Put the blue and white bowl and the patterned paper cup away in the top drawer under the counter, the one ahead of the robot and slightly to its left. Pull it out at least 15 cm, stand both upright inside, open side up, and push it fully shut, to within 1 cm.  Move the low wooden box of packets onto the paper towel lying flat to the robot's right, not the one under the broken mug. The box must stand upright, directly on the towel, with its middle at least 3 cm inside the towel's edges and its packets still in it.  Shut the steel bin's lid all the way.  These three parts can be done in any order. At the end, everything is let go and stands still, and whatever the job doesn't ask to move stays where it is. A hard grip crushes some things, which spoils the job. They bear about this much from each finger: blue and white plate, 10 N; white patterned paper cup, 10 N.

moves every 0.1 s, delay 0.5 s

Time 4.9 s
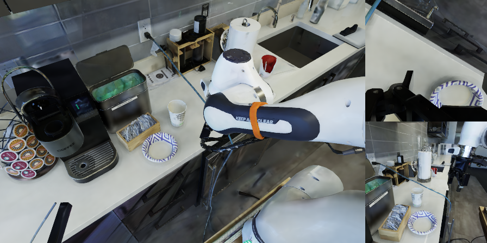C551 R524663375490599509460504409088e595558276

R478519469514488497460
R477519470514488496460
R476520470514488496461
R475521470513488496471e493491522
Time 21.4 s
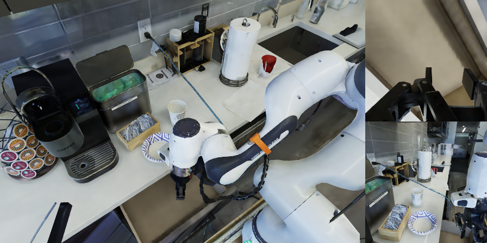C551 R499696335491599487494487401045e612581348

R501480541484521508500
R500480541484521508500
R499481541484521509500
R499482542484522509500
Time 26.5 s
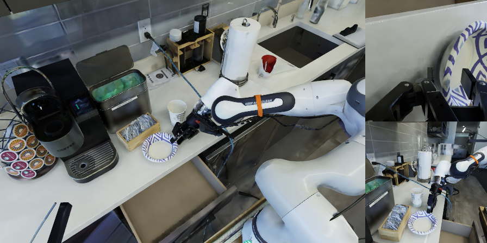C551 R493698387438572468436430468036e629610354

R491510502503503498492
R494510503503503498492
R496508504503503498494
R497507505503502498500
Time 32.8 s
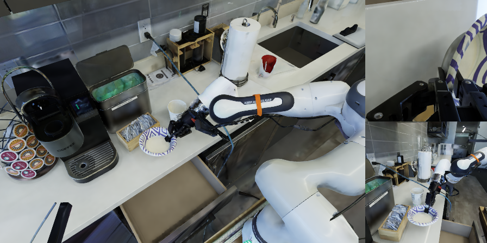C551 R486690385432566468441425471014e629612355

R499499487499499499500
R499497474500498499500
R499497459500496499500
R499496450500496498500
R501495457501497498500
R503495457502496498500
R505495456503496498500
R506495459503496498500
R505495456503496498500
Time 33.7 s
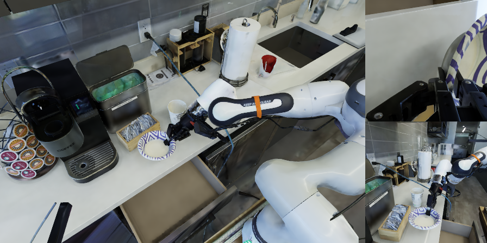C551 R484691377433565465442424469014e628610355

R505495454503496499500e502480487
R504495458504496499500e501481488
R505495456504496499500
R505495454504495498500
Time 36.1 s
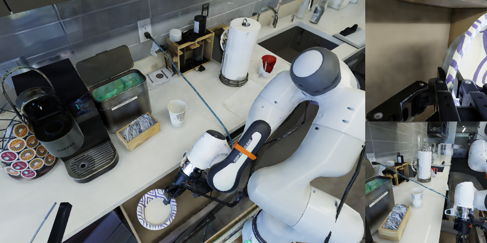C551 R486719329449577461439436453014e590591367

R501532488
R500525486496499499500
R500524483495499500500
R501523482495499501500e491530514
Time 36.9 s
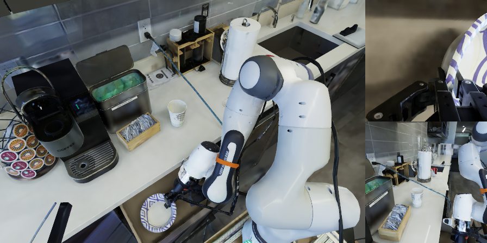C551 R486736332453582467436443449014e564595370

R501518481495498500500
R501518481495498501500
R500518482496498501500
R500516482496499501500
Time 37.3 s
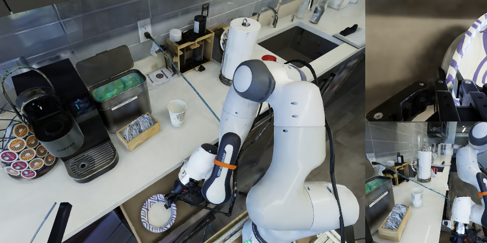C551 R486740332452582468436442449014e562598372

R500514482496499500500
R500511482496498500500
R501509482496498500500e503517507
R501509482496498500500
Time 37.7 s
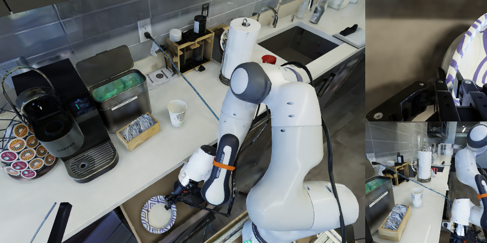C551 R486742332452581467436442450014e561601373

R501508482496498500500
R500506481495499500500
R499506481495499501500
R499505481495499501500
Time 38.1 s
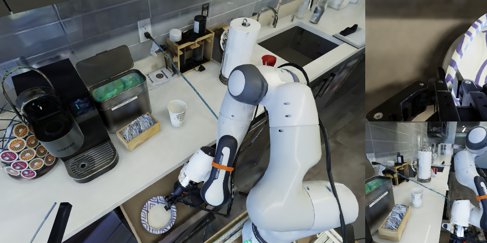C551 R486744332452581467436442450014e559602373

R500505482495499501500
R501503485496499500500
R501502492
R503501495
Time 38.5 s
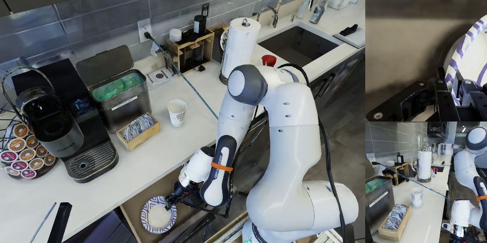C551 R486745332452582467436442449015e559603374

R504501496
R505501496
R505501496
R504501497
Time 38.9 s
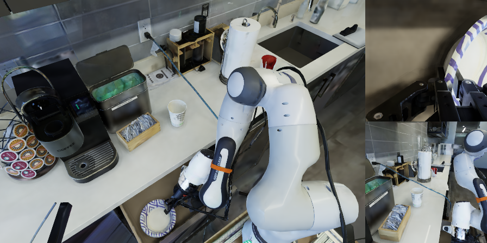C551 R485746328451580465437440451015e560606375

R504500498
R503500498
R503500499
R502499499
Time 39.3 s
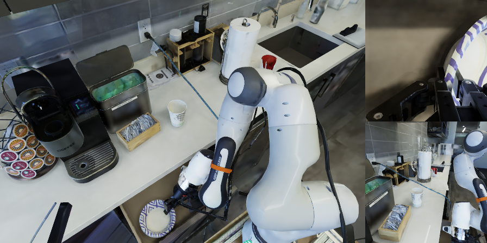C551 R485746328452580464437440451015e560606375

R502499499
R502499499500500500513
R502499499500500500513
R502500500500500500510
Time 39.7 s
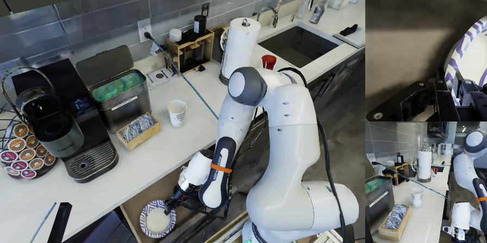C551 R485746328452580463437440451015e561607375

R504503502
R504503502
R504503502
R504503502
R504503502
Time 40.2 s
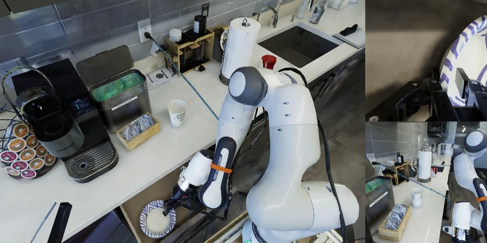C551 R485745327452579463437439451028e561606375

R504503502
R504503502
R504503502
R507497505
R510492507
R516483510
R519474512
R519465513502499500515
R517459513503499500515
R513456511503498500511
R510455508504498499500
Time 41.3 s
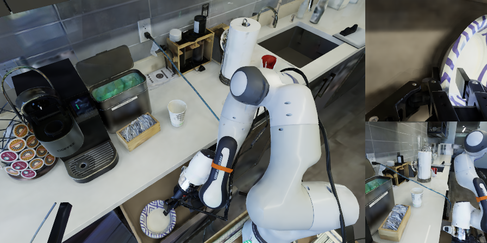C551 R486745328452579463436439453028e565605375

R508456507504499498500e538459472
R507457506504499498500
R507447513500505495500
R508436521495511493500
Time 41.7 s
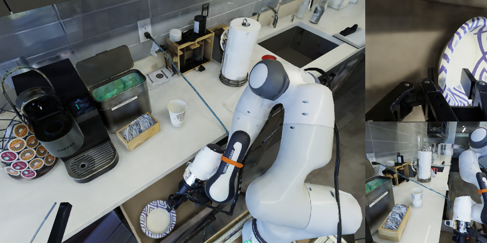C551 R491736330451578462437438454043e578601373

R511431533492517492500e589477438
R514430541489521491500e585485433
R515439547487523492500
R512447550486523493500
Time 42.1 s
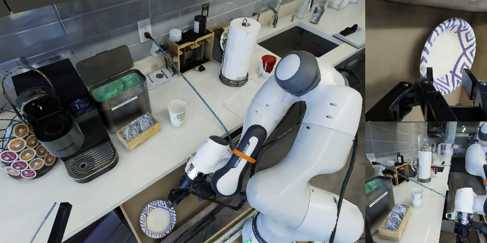C551 R491724330451578461438437453043e595593366

R507457549486521495500
R503463550487519495500
R501468547489517495500
R501469547490517495500
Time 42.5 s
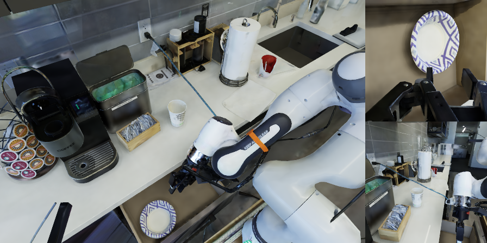C551 R496705340453579462425441471043e617588351

R502470548490517494500
R504472546491516494500
R505472548490516494540
R506471549490517494540
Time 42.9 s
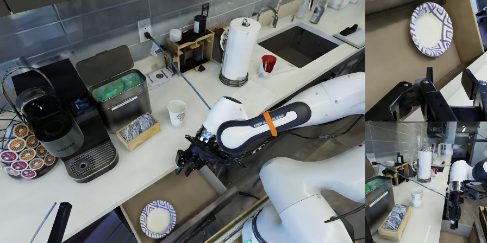C551 R501696351450577460418443491043e628589340

R506472548490516494540
R506471549490517494533
R506471549490517493524
R506471548491516493515e487487503
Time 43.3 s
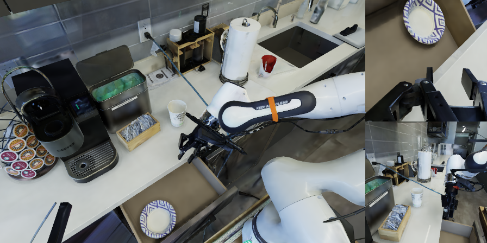C551 R504688364448575460415448511046e631590337

R507471549490516493506e485484504
R508472550490517492500
R509475549491516490500
R508476550491516489500
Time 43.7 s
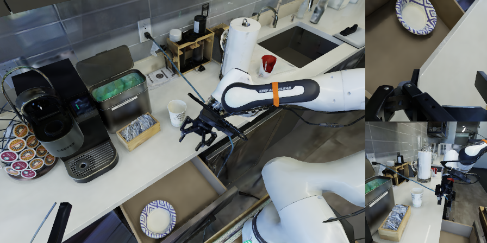C551 R507682374446574459416453527078e631589336

R507475552491516489500
R504477550491515489500
R502481553490516489500
R501485556489517488500
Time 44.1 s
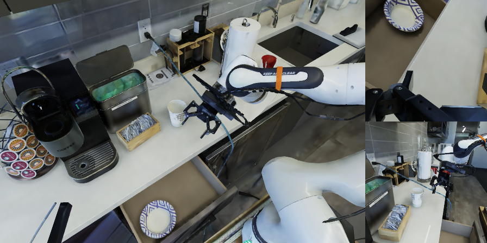C551 R510673387441570460421461547089e630588336

R500489551491515489500
R495497553491515489500
R491503553490516489500e458487530
R488507551490515489500e457489531
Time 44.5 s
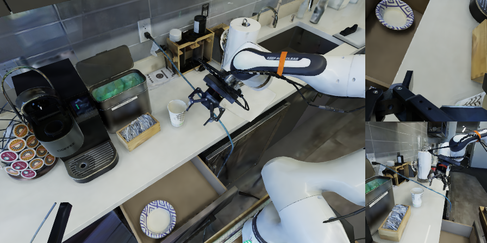C551 R513666398440569461427471561089e628586337

R486510546492513490500
R486509540494510490500
R487508534496509491500
R489506529497508492500
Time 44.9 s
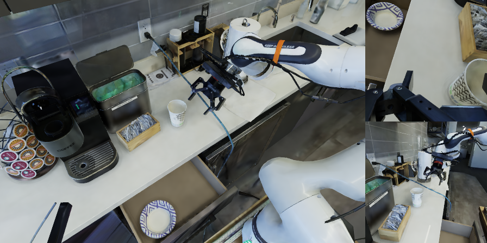C551 R514665410438569462435482574089e622586343

R490504526498507493500
R491503523498506494500
R491502522499506495500
R491502521499506495500
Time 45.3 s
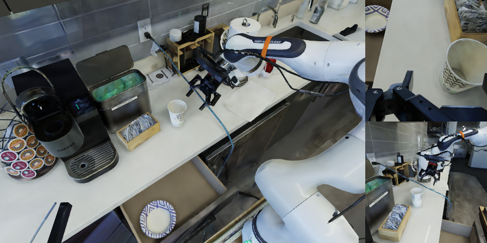C551 R511670419438568462441491580089e617587350

R490502520499506496500
R489502520499506496500
R489501518499505496500
R490499517499504497500
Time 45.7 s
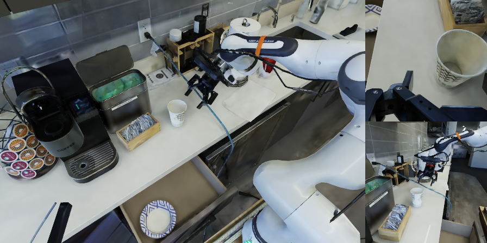C551 R510673423439569462444496583089e613588353

R490498515500504497500
R491497514500504498500
R492497513500504498500
R492497513500504498500
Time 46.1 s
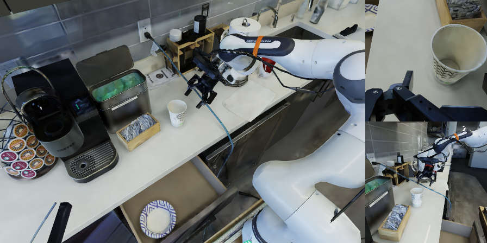C551 R509674425439570462446498584089e612588355

R492497511500503498500
R494499508
R497500505
R500501502
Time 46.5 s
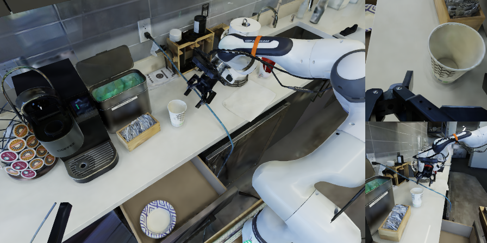C551 R509674426439570463447499585089e611588356

R503501501
R503500500
R503500499
R502500498
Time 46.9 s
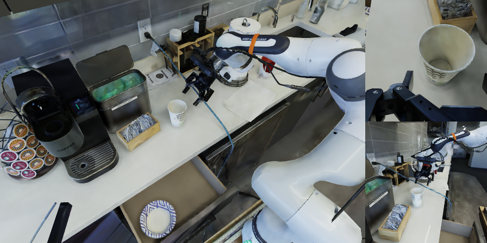C551 R506673428439570464449500586089e609589357

R502500498
R502500498
R501500497
R501501497
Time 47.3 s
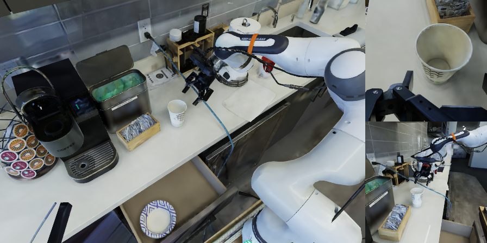C551 R506674429439571464449500586089e609589357

R501501497
R501501498
hold
hold
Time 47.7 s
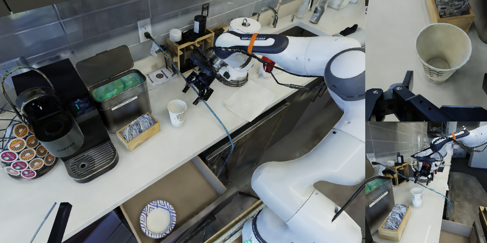C551 R506673429439571464449500586089e608588357

hold
hold
hold
hold
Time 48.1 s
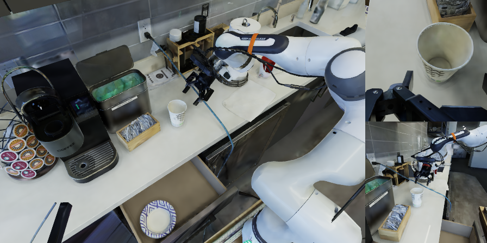C551 R507674429440571464449500586089e608588357

R489509495
R480517490
R475522488
R475524488
R478524491
R481521494
R484518496
R486515498e494508509
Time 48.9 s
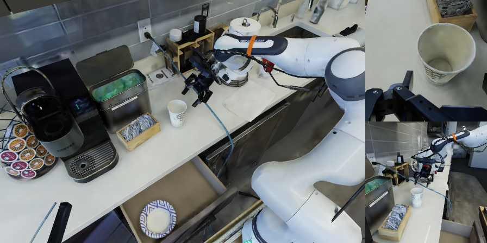C551 R505676427439571465450500586089e608588357

R487513499e494508509
R487512499
R487511498
R487510498
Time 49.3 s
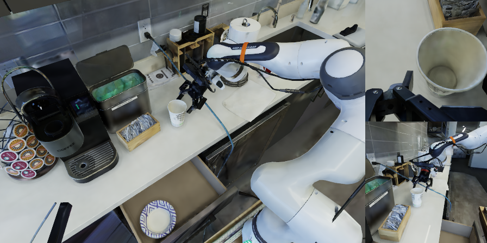C551 R499682423440572465449500586089e606588359

R487510498
R489508499
R490506499
R492505500499499502491
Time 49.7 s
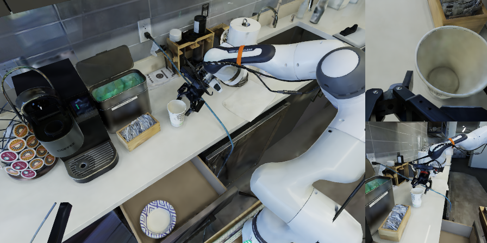C551 R497685422440572465450500586089e605589360

R492504501499499502491
R492504501499499502495
R492504501
R493504501
